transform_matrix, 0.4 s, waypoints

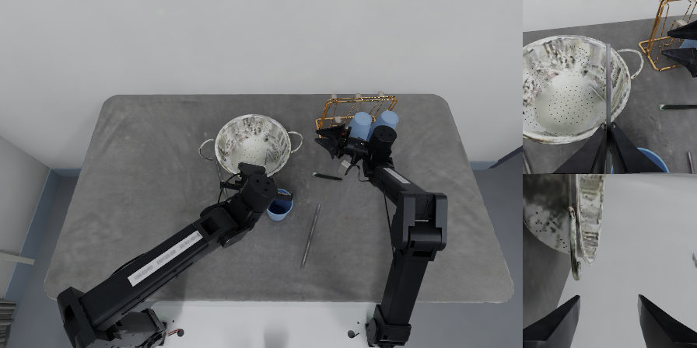R 546 -168 151, 39 92 -6, -2 8 100, 43. L 366 7 241, 80 -23 -56, -24 -97 5, 3. Camera 65 6 870, 44 1 -90, 0 -100 -1
right matrix: -0.920 -0.020 0.391 0.546 0.389 0.075 0.918 -0.168 -0.047 0.997 -0.062 0.151; gripper: 0.043
left matrix: 0.554 -0.240 0.798 0.366 -0.093 -0.970 -0.227 0.007 0.828 0.052 -0.559 0.241; gripper: 0.003

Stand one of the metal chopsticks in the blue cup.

right matrix: -0.918 -0.012 0.398 0.546 0.396 0.070 0.916 -0.169 -0.039 0.997 -0.060 0.151; gripper: 0.042
left matrix: 0.263 -0.261 0.929 0.417 -0.069 -0.965 -0.251 -0.047 0.962 0.002 -0.272 0.275; gripper: 0.000
